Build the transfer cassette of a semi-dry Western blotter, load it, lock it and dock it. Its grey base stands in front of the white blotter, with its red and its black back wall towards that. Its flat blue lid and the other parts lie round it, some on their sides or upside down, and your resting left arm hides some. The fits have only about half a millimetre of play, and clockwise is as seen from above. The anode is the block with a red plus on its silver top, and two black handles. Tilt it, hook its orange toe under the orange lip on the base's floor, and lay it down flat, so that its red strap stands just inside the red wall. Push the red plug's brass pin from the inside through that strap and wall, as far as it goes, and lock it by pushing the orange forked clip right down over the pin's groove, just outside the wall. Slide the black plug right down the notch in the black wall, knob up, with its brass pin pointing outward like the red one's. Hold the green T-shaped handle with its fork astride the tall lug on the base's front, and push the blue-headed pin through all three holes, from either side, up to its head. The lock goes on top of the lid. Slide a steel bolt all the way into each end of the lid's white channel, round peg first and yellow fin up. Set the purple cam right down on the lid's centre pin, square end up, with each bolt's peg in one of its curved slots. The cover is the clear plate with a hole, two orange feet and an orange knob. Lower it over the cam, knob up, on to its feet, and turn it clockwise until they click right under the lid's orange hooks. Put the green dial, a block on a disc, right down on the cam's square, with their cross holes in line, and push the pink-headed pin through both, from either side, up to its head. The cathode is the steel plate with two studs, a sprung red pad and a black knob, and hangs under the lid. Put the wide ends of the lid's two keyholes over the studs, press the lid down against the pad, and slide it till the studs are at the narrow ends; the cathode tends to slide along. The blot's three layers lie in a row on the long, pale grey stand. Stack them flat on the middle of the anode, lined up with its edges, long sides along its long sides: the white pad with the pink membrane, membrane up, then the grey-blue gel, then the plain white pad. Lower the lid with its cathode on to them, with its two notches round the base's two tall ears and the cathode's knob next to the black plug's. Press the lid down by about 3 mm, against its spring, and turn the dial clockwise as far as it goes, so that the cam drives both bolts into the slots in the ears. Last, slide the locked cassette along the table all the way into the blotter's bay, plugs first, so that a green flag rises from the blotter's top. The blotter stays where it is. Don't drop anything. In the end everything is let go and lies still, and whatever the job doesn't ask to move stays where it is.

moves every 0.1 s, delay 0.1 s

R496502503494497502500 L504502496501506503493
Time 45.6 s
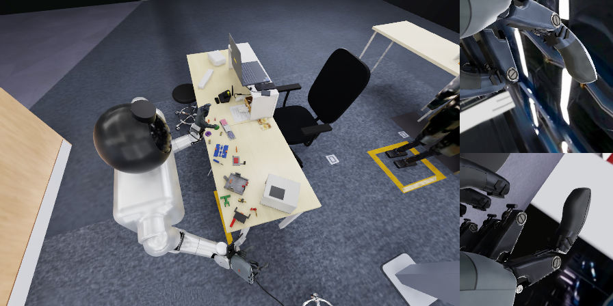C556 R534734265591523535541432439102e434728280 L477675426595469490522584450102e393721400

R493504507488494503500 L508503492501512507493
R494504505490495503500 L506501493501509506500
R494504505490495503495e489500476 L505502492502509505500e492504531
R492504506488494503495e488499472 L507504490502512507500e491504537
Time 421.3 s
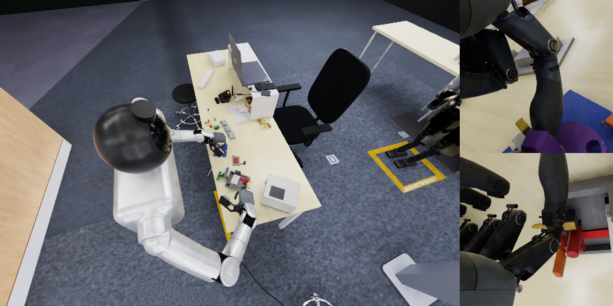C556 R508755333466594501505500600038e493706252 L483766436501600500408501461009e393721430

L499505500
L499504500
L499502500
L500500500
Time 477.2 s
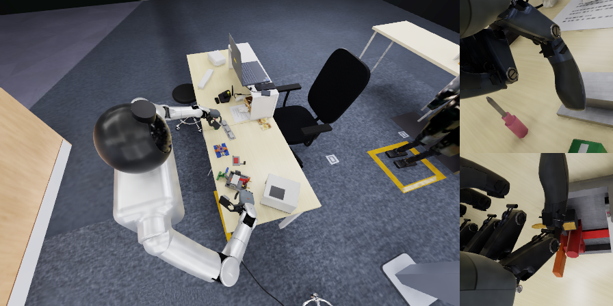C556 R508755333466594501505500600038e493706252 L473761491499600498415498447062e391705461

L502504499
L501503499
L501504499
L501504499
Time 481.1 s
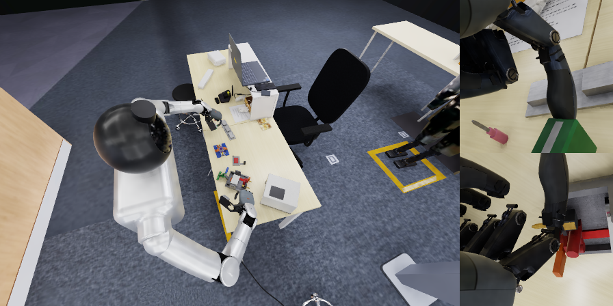C556 R508755333466594501505500600038e493706252 L472749475481598493404479480041e392699468

L499477477496516508490
L499477477496516508490
L500477477496516508490
L500478476495516508490
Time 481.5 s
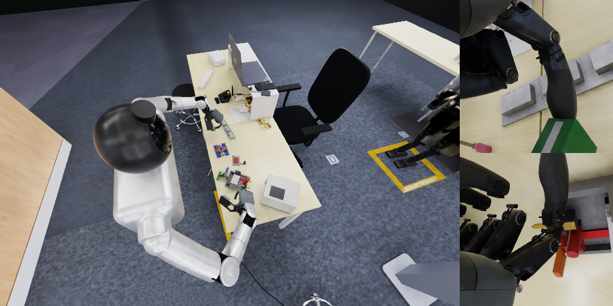C556 R508755333466594501505500600038e493706252 L470741464466594492406466505041e397694471

L500478476495516508490
L499477476496516508490
L500477476496516507490e522479509
L500478475496516507490e524477508
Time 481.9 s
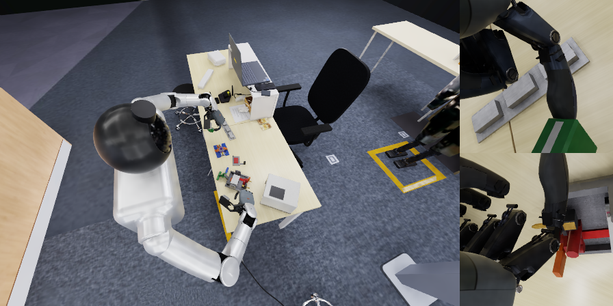C556 R508755333466594501505500600038e493706252 L469732453452588494415456530041e406689474

L500477478497516508490
L501486487498509504490
L503495497
hold
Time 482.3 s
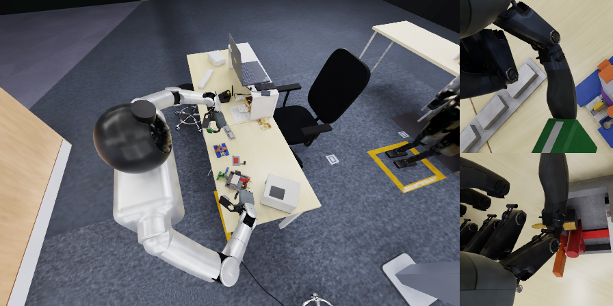C556 R508755333466594501505500600038e493706252 L469726446445584499425452546041e413683475

hold
L502505498500501497490
L505510496500502494490
L504513495499503494490
L504513495499503494490e499495503
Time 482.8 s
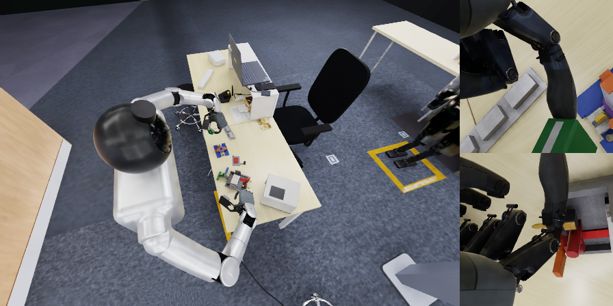C556 R508755333466594501505500600038e493706252 L471728445451587500423457547041e413683475

L504513496499503494490e499494503
L505511499500503494490
L506512497500503494490
L505513495500503494490
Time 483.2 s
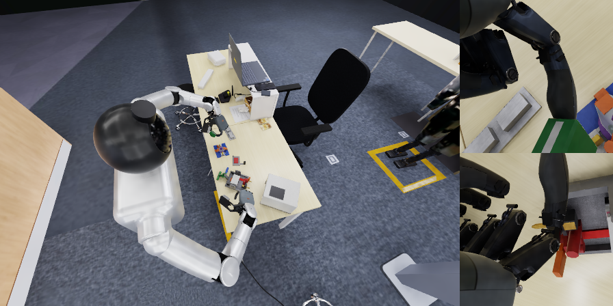C556 R508755333466594501505500600038e493706252 L474733443460592501422465551041e412683476

L504513494499503494490
L504513494499503494490
L505514495499502494490
L505514494499503494490
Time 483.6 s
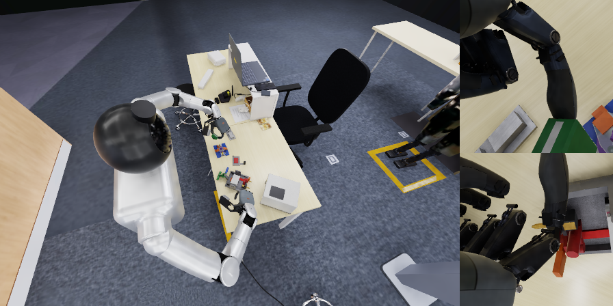C556 R508755333466594501505500600038e493706252 L476738442470595502421473555041e411685475

L504514494499503494490
L504513494499503494490
L504513495499503494490
L505513494499503494490
